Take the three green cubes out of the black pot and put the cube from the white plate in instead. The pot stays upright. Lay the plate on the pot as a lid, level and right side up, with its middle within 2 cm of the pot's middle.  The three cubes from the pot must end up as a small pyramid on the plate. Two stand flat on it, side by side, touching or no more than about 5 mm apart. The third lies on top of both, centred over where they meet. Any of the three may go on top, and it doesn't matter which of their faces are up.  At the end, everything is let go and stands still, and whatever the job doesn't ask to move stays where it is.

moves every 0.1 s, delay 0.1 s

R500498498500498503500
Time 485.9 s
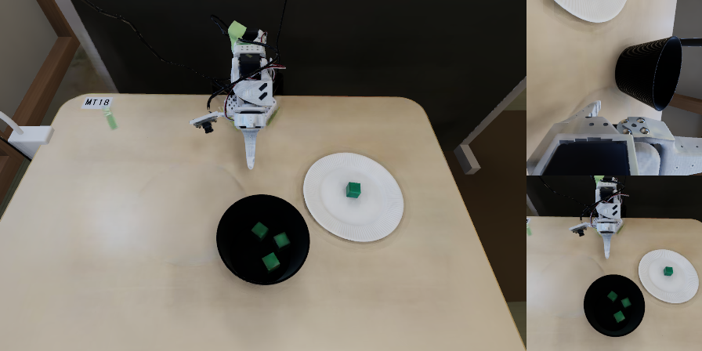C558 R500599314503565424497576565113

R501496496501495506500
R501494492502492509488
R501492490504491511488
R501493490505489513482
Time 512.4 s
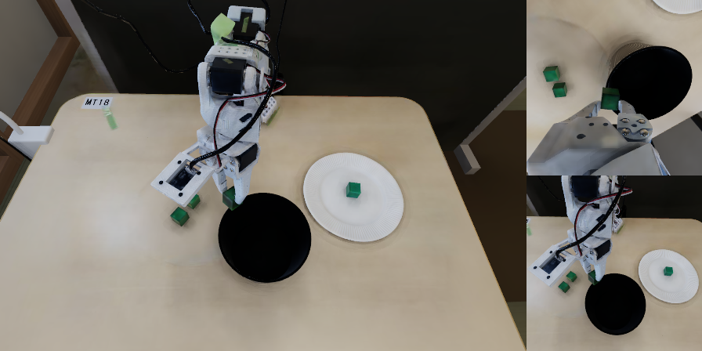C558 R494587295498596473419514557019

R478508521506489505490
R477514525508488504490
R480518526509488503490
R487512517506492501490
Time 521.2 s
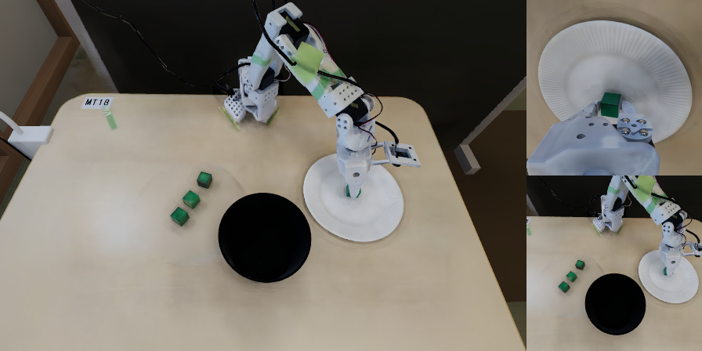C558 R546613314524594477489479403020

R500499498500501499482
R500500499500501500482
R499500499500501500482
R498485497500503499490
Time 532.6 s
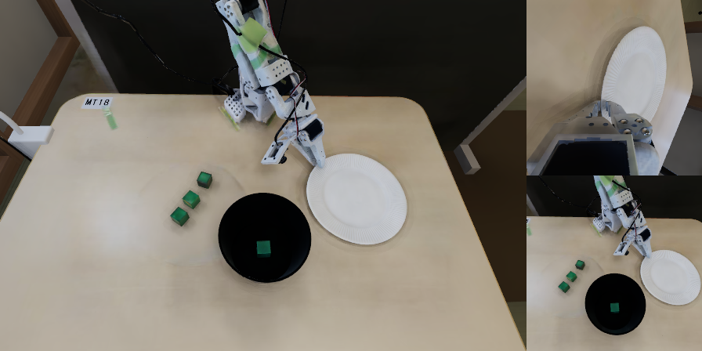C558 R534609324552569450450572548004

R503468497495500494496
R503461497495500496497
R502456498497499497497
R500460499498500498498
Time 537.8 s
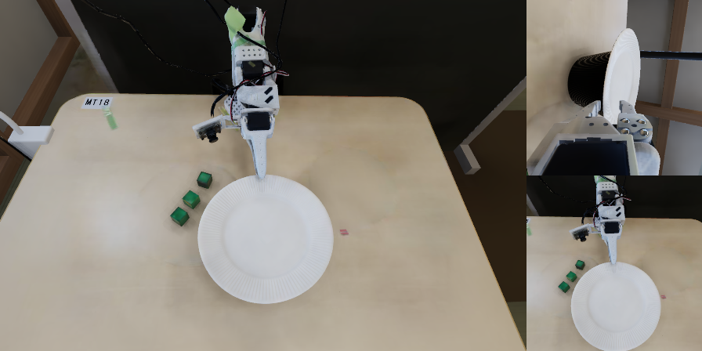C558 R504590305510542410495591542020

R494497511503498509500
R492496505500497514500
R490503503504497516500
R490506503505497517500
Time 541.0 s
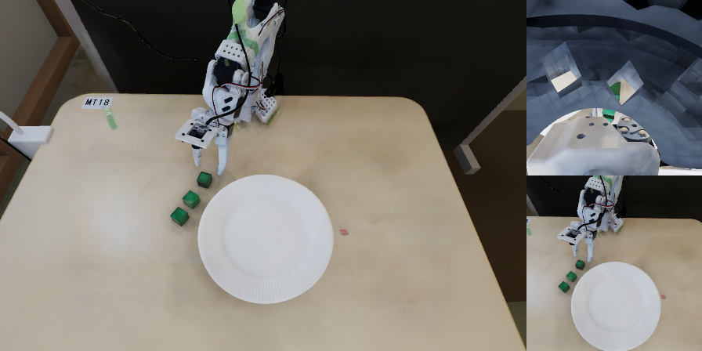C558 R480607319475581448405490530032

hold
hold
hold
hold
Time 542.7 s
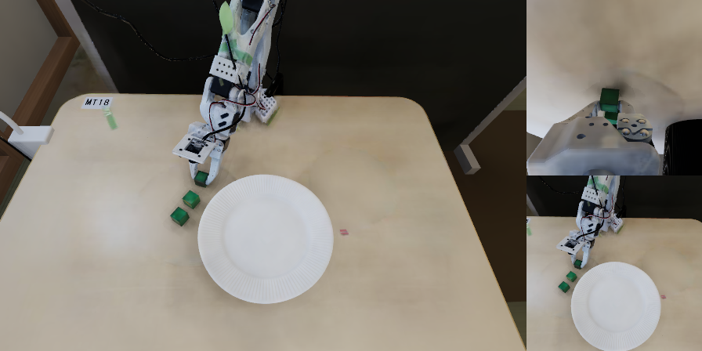C558 R478612316473580446405488531019

R502485498
R502468495499499499490
R506455482496495499490
R509449471495492499490
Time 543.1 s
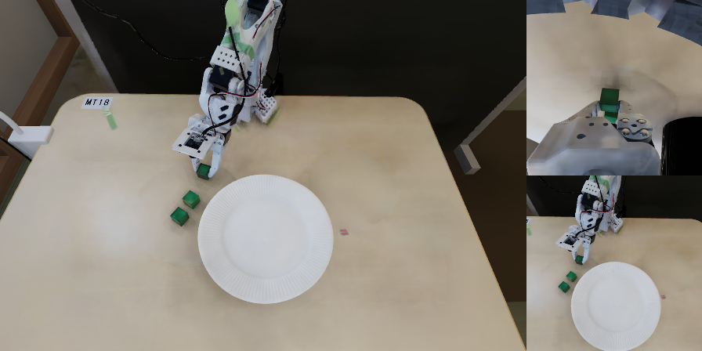C558 R480607317476584451405490529019

R516452468497490498490
R519455467498489497490
R522467469499489497490
R523478471499490497490
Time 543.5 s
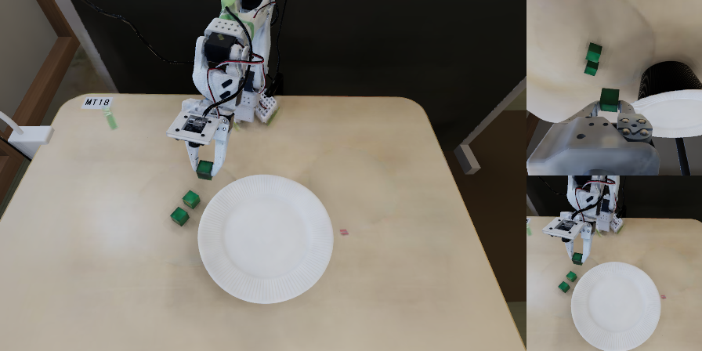C558 R485588304485581443402493516019

R524484474500490497490
R515490484499494499490
R518498484499494498490
R525500478498492497490
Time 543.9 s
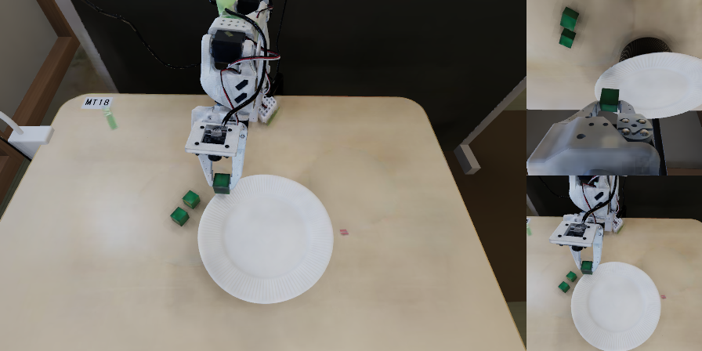C558 R493583296493581442400496505019

R529500475498490498490
R520499483498494498490
R517504487498495498490
R517507488498495499490
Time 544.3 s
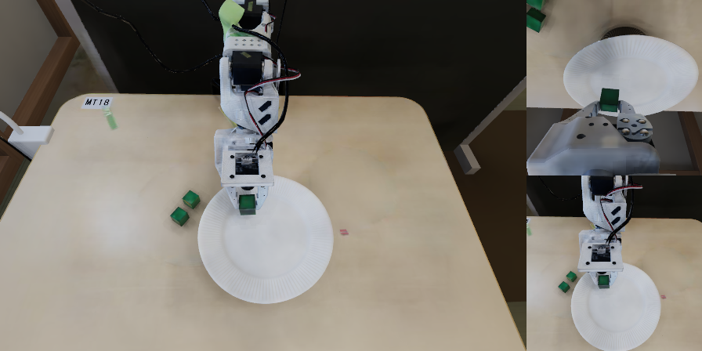C558 R501585289501582443400498496019

R517507489499495499490
R513505491499497499490
R509502494
R505502496
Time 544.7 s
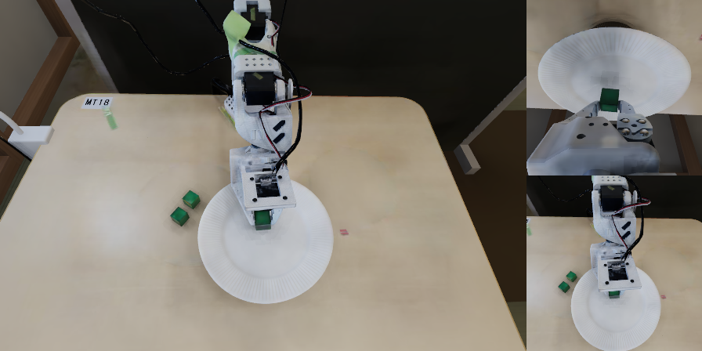C558 R506588286505583444400499490019

R503503497
R503506498
R503507499501500499490
R503507500
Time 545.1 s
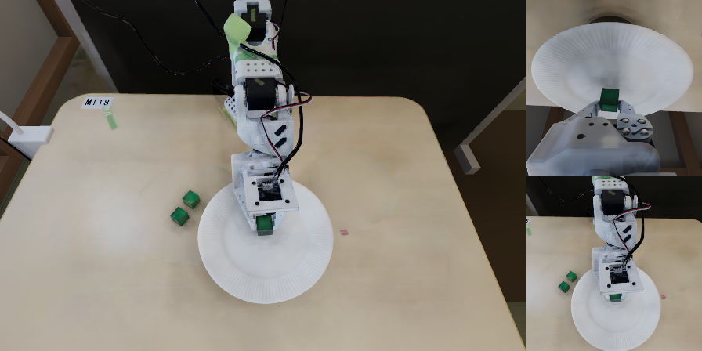C558 R506589285505581441400499490019

R503507499
R503505499
R503501499
R503501500
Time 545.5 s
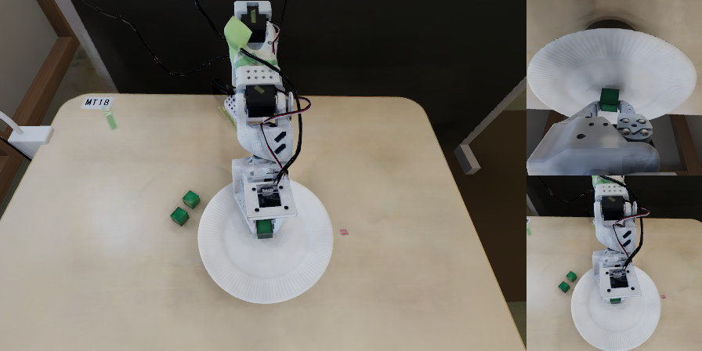C558 R506591284505581441400499490019

R503500500
R502500500
R503501500
R502500500
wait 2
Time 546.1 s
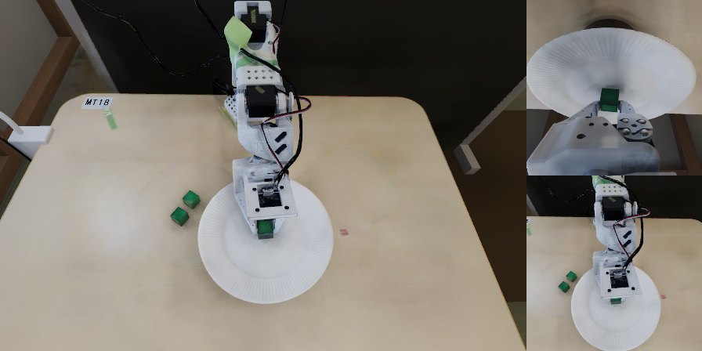C558 R506591284505581441400500491019

hold
R501502500501499500515
R501504501501499500515
R496501500501501500513
R490496498499504500504
R491481500497503500500
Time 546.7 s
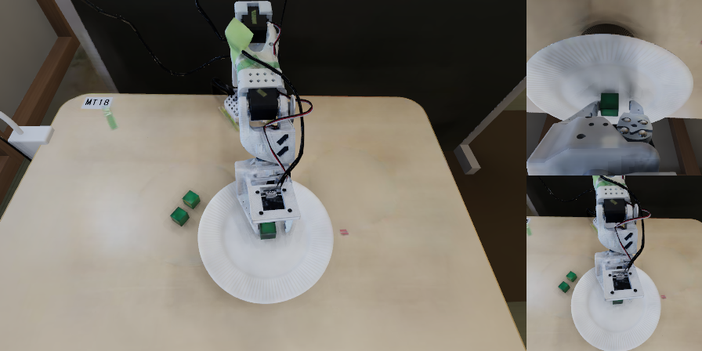C558 R507592285506582443401500490032

R494469503496502500500
R483471508498508499500
R471478512499514499500
R476487509499511499500
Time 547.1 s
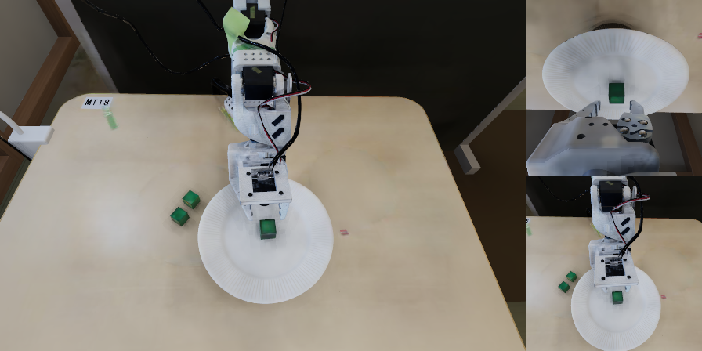C558 R503586288503583444400500496032

R476489510498512499500
R469490515498516499500
R475492512498512499500
R477497513498512499500
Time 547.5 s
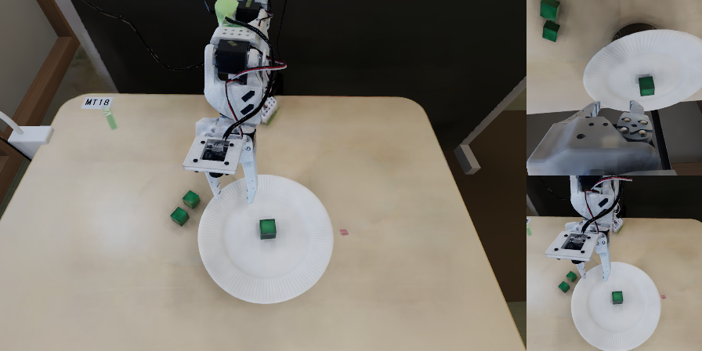C558 R494582292494581442401502512032

R472502517497516499500
R471510519496517499500
R475516519497516499500
R480515516498513499500
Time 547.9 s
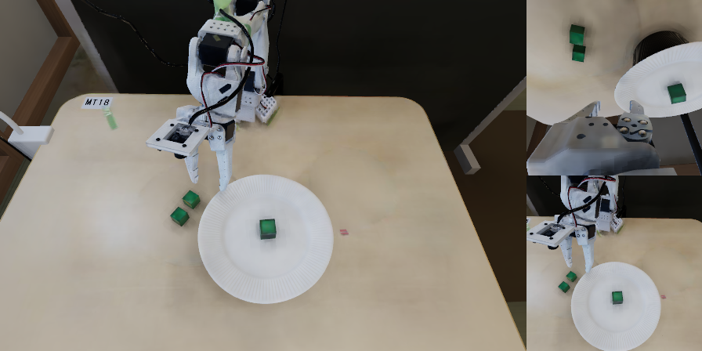C558 R484586299485582445405504531032

R483518514498511500500
R485523514498510500500
R487523513498509500500
R491511507498506500500
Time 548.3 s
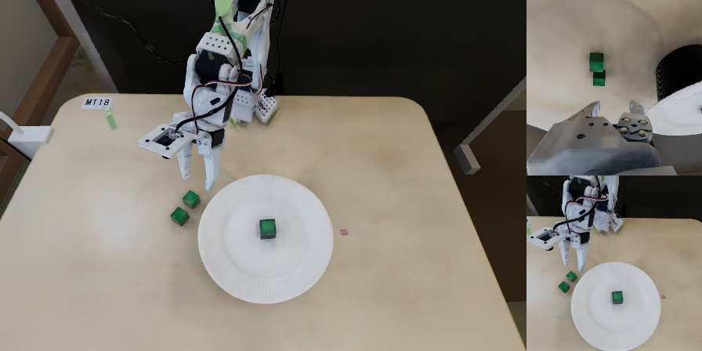C558 R479596305479582447410505544032

R494509505499505500500
R494510504498504500500
R494512505499504500500
R494510504500504500500
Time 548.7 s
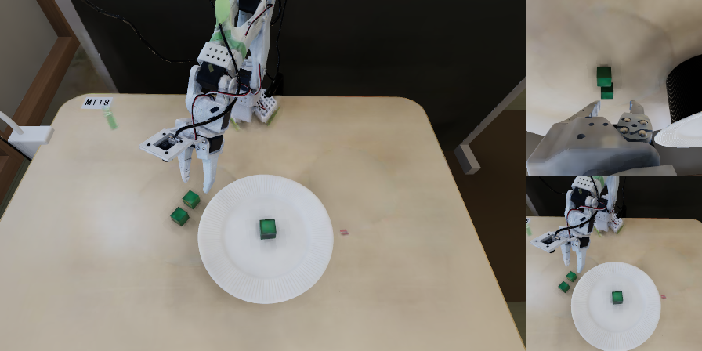C558 R477601307477582447413506548032

R495508503500503500500
R496505502
R496505503
R495505502499503500500
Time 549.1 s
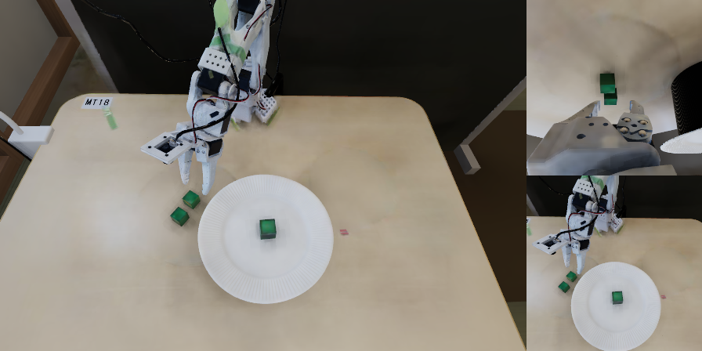C558 R477604308476581447413506550032

R495506503500503500500
R496507503500503500500
R496504502
R496501501
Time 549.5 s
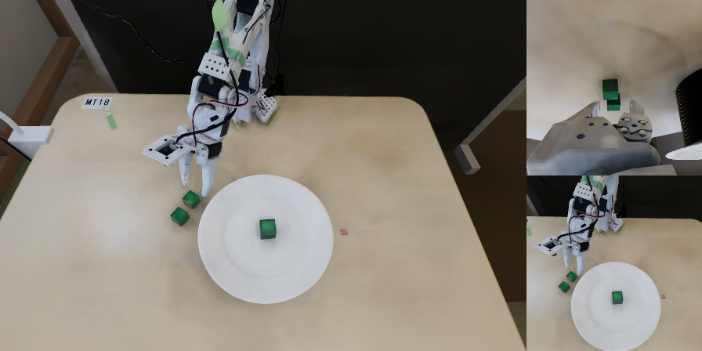C558 R476606308475581448414506551032

R496499500
R497499500
R497499500
R497499500
R497499500
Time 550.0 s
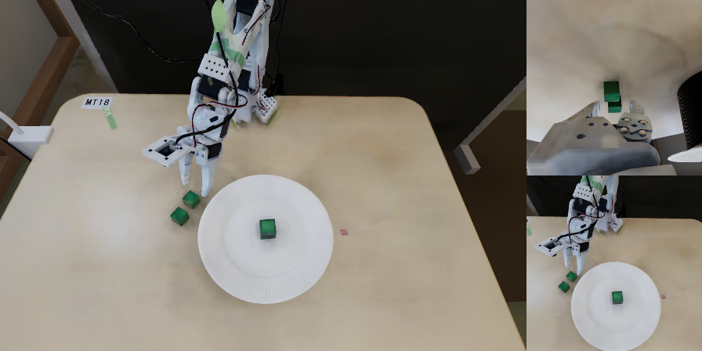C558 R476607309475582448415506552032

hold
hold
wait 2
R499507498
R497514495
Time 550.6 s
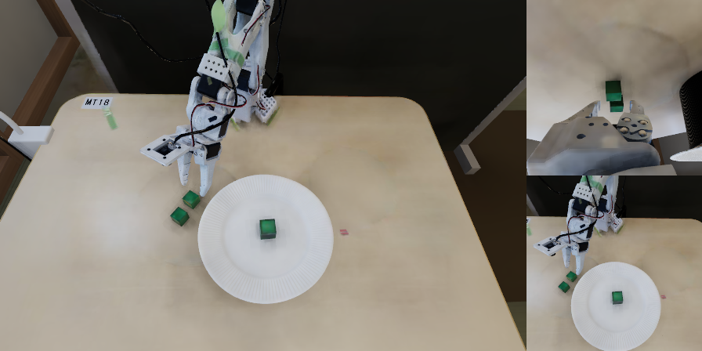C558 R475607308474581448415506552032

R497515495500500500500
R497510493498500501500
R498506496
R500504499
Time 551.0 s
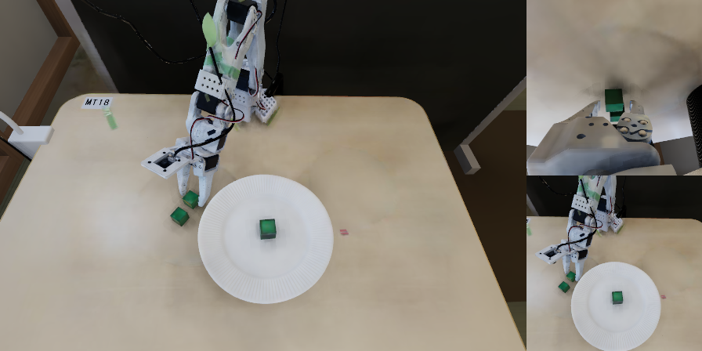C558 R474612307473580447415506552032

R500501499500500500467
R500500500500500500467
R500500500500500500478
R500500499500500500482
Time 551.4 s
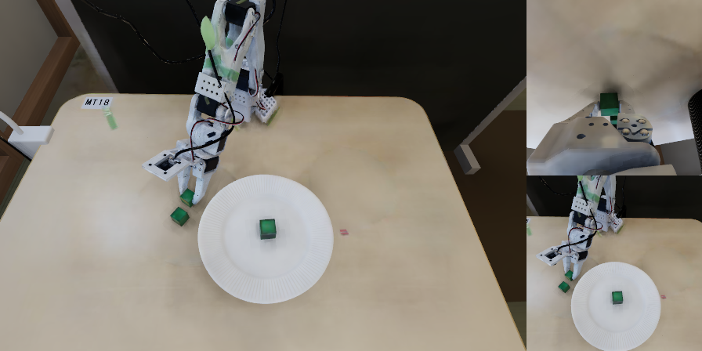C558 R474613307473581447415506552019

R500499499500500500482
R500499499500500500482
R502487499500499500490
R505474498500498500490
R512460493499492501490
R516453489499488503490
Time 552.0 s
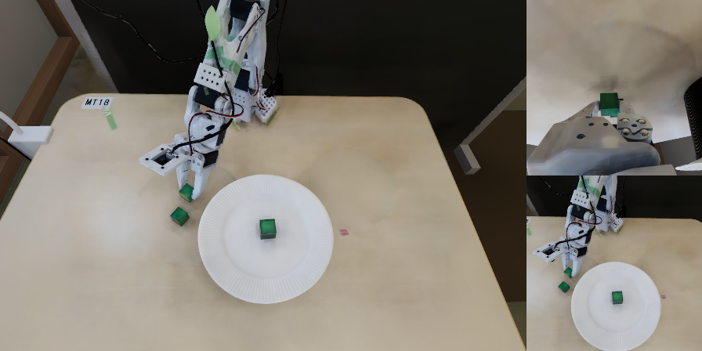C558 R475607307475582449415506552019

R523452487498484503490
R526455488498483503490
R530459489499481502490
R531462490501481502490
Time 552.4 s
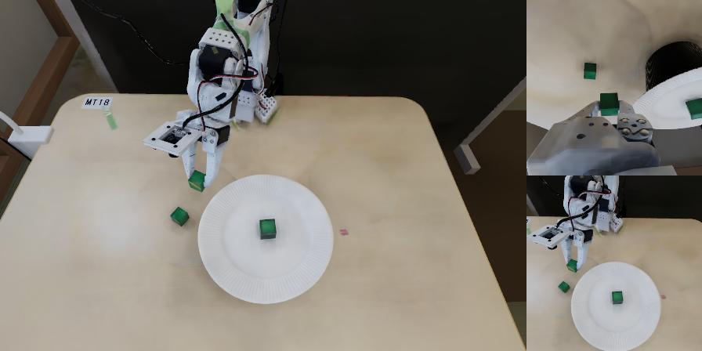C558 R484589302484581444407506535019

R533474491501481502490
R534485493501481502490
R533503496501481502490
R529513497500483502490
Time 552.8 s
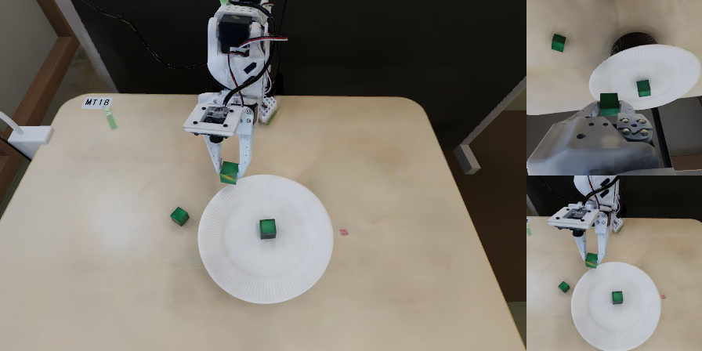C558 R496579298496580440401504511019

R520514499500488502490
R514514498501492501490
R511515497502494501490
R510516497503494501490
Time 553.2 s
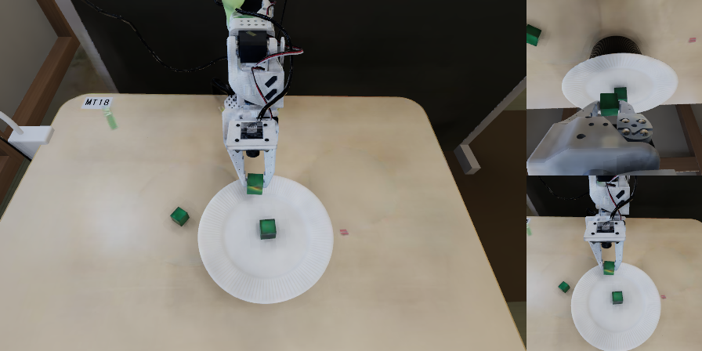C558 R503583297503579439400503498018

R508513498502495501490
R507510499502495501490
R505507497501496501490
R504506495
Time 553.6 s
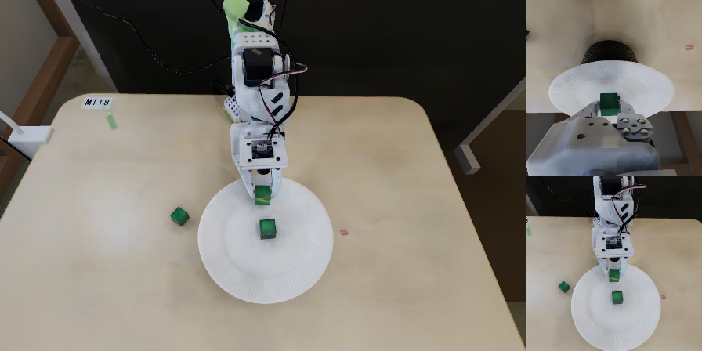C558 R506587295505580441400503494018

R503504494499498501490
R503503494
R502503495
R502502498
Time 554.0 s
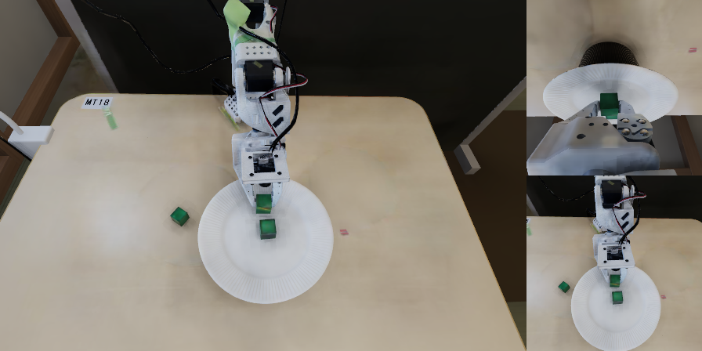C558 R506590293505581442400502494018

R502500499
R502499500
R502499500
R502499500
R502499500
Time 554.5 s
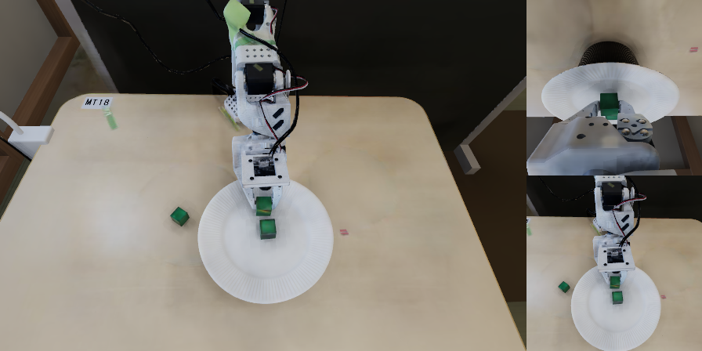C558 R506590293505581442400502494018

R502500500
hold
hold
hold
